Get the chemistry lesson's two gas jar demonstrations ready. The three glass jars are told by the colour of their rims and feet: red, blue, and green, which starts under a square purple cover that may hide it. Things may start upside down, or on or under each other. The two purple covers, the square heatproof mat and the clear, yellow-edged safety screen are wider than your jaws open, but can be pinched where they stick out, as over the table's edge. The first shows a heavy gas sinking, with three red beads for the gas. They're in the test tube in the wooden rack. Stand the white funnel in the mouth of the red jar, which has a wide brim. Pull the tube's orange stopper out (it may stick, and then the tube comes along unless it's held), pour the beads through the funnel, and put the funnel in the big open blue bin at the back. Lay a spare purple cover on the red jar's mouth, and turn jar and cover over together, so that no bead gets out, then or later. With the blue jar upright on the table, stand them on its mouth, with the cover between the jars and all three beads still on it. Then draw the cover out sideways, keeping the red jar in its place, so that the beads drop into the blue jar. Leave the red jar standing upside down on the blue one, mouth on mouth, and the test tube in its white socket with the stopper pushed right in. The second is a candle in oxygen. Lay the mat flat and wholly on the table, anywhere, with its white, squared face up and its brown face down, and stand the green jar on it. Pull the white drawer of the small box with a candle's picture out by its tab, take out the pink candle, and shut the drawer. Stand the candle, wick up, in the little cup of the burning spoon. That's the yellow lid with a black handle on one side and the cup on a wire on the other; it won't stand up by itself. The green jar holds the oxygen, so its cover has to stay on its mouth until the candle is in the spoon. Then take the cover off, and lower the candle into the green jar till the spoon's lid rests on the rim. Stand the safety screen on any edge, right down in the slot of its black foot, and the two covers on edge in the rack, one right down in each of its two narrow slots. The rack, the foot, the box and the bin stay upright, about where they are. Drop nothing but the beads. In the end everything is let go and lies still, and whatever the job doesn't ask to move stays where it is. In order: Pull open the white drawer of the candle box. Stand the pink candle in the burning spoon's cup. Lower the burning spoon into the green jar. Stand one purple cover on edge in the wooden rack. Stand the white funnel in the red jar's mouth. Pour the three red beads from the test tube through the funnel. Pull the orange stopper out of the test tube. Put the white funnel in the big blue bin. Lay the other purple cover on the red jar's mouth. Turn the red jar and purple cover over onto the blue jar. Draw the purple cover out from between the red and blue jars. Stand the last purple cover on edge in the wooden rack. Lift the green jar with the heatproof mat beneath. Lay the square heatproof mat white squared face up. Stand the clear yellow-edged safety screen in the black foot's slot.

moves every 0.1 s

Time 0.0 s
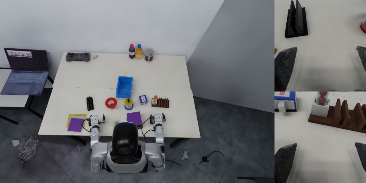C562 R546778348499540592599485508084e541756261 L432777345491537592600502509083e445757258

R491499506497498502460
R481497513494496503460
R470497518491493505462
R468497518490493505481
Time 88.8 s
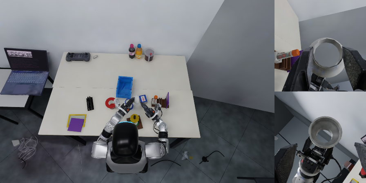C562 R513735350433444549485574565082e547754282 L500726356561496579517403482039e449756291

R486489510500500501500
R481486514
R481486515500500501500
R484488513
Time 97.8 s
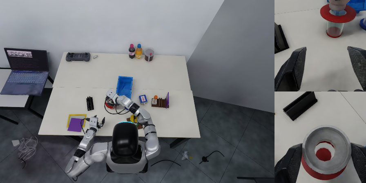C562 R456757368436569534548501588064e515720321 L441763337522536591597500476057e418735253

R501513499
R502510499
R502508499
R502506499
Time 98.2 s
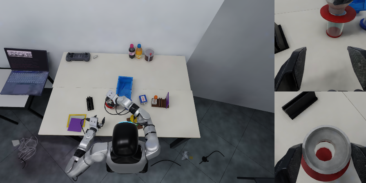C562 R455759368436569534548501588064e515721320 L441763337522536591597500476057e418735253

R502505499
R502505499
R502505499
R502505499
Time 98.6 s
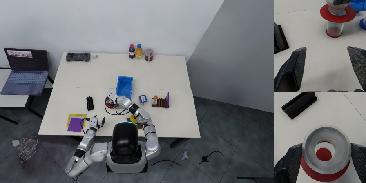C562 R455759368436569534547500588064e515721320 L441763337522536591597500476057e418735253

R502504498
R502504498
R502504499
R502503499
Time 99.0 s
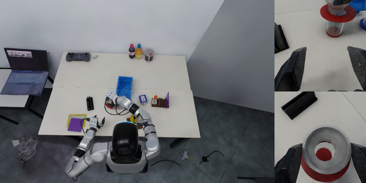C562 R455759368436569534547500588064e515721320 L441763337522536591597500476057e418735253

R502503499
R502503499
R502503499
R501502499
R501502499
R501502499
R501502499
R501502499
R501502499
R501502500
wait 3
R501499499
R501496499
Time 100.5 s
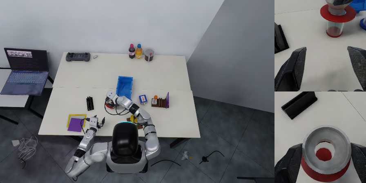C562 R456760367437570534547500588064e515721320 L441763337522536591597500476057e418735253

R502495498
R501491500
R494483503504499504490
R492483504504499505490
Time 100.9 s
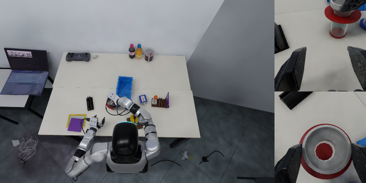C562 R459762366441574531548501588064e516721321 L441763337522536591597500476057e418735253

R492484505504500505490
R491484505504500505490
R491484505504500505490
R491484505504499505490
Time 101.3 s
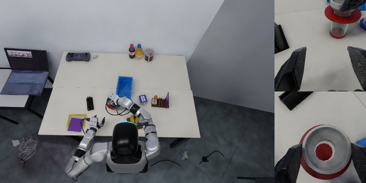C562 R458761366440573532548501588064e516721321 L441763337522536591597500476057e418735253

R492485504503499504490
R494489503503499503490
R497494502
hold
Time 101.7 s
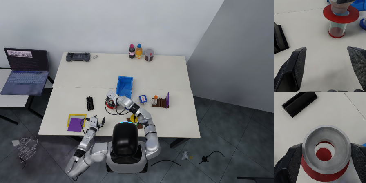C562 R457758367438571533548500588064e516720321 L441763337522536591597500476057e418735253

hold
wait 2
R502500499
R503500498
R504501498
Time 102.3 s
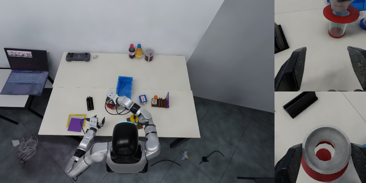C562 R457757367437570534547500588064e517721321 L441763337522536591597500476057e418735253

R505503497
R504504498
R503505498
R501506499
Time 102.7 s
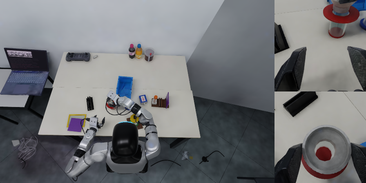C562 R458758366437570534547500588064e518721321 L441763337522536591597500476057e418735253

R501507500
R501508500
R501510500
R501508500
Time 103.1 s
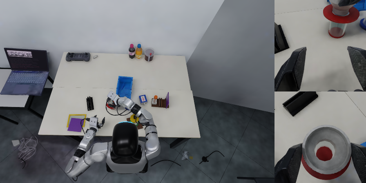C562 R457759366437570533547501588064e518722321 L441763337522536591597500476057e418735253

R502506500
R502505500
R502504500
R501504500
R502504500
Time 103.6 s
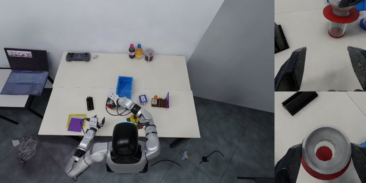C562 R458760366437570534548501588064e518722321 L441763337522536591597500476057e418735253

R501503500
R501502500
hold
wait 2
R500503500
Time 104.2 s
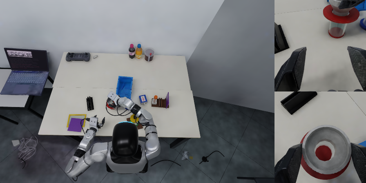C562 R458761366437570534548500588064e518723321 L441763337522536591597500476057e418735253

R500505500
R500506500
R499506500
R499504500500500500520
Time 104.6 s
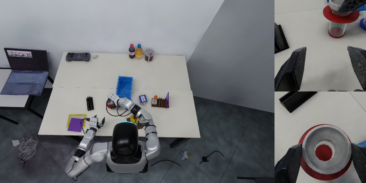C562 R458763366437570534548500588065e518724320 L441763337522536591597500476057e418735253

R500502500500500500520
R500501500500500500517
hold
hold
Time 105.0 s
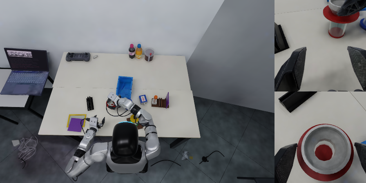C562 R458763366438571534548500588082e518724320 L441763337522536591597500476057e418735253

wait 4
R509490495
R517480491
R529469487500502503500
R531463483500504506500
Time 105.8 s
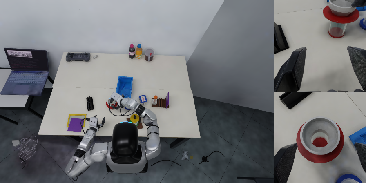C562 R466757365438570536550499587082e526725320 L441763337522536591597500476057e418735253

R533469490501508511465
R528476498502511515465
R529483506503514517478
R530483509505516517500
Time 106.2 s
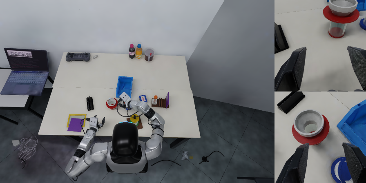C562 R478753363435561545561507579048e539731316 L441763337522536591597500476057e418735253

R532483509507516516500
R536484510507518514500
R539485510508518512500
R540487509508519511500
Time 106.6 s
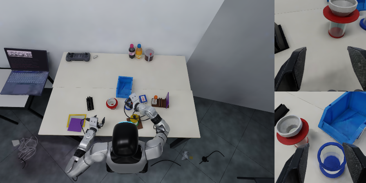C562 R491752366439549563576512564048e547738307 L441763337522536591597500476057e418735253

R528487506507513508500
R528488505507513506500
R535490504507515505500
R533494503505513504500
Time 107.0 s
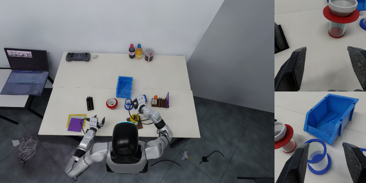C562 R502751367448541574585514552048e552742300 L441763337522536591597500476057e418735253

R534492503507514503500e507510480
R538493502507515502500e506510478
R536494501507515501500
R537497501507514500500
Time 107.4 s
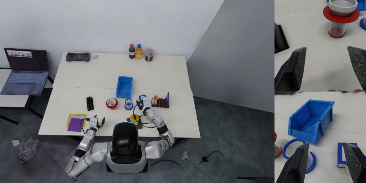C562 R513751366460536584591514538048e554746292 L441763337522536591597500476057e418735253

R539503499508515499500
R539506498507514498500
R535509497508513497500
R534513497508512496500
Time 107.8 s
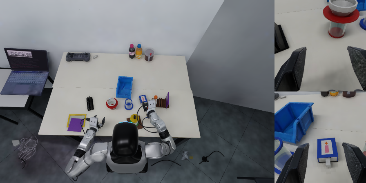C562 R525755365475531592597510523048e556748284 L441763337522536591597500476057e418735253

R536519495507512496500
R523513497505507497500
R519513497504506497500
R517514496503506497500
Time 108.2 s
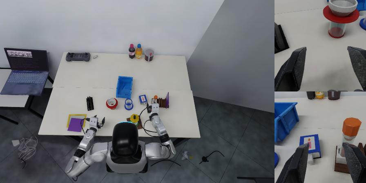C562 R534760364485526595599506514048e555750277 L441763337522536591597500476057e418735253

R519517495503507497500
R516514495503505497500
R512511496502504498500
R510509496501503498500
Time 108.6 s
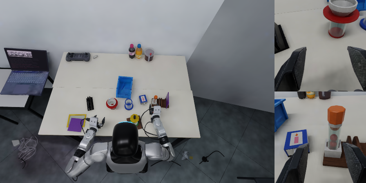C562 R539765363492523597600503507048e554751274 L441763337522536591597500476057e418735253

R508508496
R508509496500502498500
R507508496500502498500
R507508496501503498500
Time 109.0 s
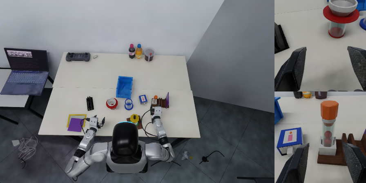C562 R542767363495522597600501504048e553751273 L441763337522536591597500476057e418735253

R507508496
R505507496
R503505497
R501503497
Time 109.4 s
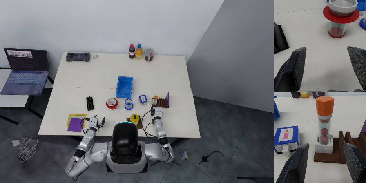C562 R543768362497521598600501503048e553752272 L441763337522536591597500476057e418735253

R501502497
R500502497
R500502497
R500501498
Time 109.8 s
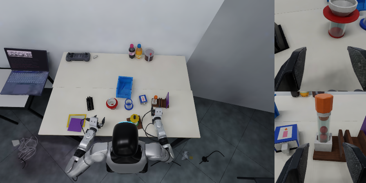C562 R543769362497522597600501503048e553752272 L441763337522536591597500476057e418735253

hold
hold
hold
R500502511
R500503520
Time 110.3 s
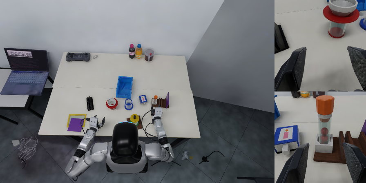C562 R543768364496521598600500504048e553752273 L441763337522536591597500476057e418735253

R500505519
R500508515
R500507514
R500505516
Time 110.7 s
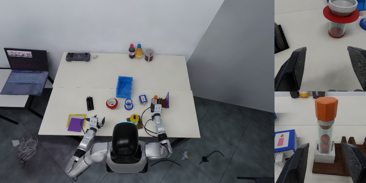C562 R543770370497521598600500503048e551752279 L441763337522536591597500476057e418735253

R500504513
R500504510
R499503509
R499502509
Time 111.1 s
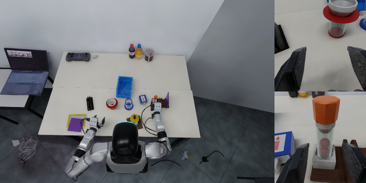C562 R543771373497522598600500503048e550752283 L441763337522536591597500476057e418735253

R499502509
R499503509
R498502507
R498501505500501500460
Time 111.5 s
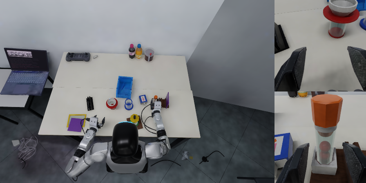C562 R543772375497522597600500503041e549752285 L441763337522536591597500476057e418735253

R498500503500501500460
R498499502501500500466
R499499502500500500477
R499499502500500500477
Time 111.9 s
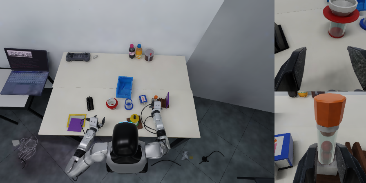C562 R543772376497522598600500503024e549752285 L441763337522536591597500476057e418735253

R499499502500500501477
hold
hold
hold
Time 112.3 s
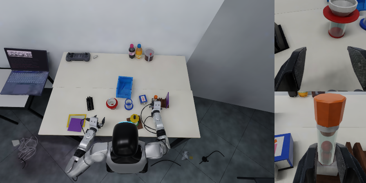C562 R543772376497522597600500503024e549752285 L441763337522536591597500476057e418735253

hold
R500492500 L502490508501503497492
R500485500 L504480516502506493492
R500475500 L506468526504510489495
R501468500 L506462530505511486500
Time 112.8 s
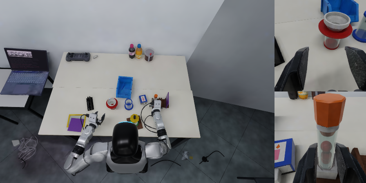C562 R542767376497522597600500503024e550751286 L444756343533530589594493467050e416734258

R494472498500496499490 L506461527505511485500
R488477497499492498490 L504463523504510485500
R488485497498492498490 L503471516503508488500
R481487495497489497490 L503468512503509488500
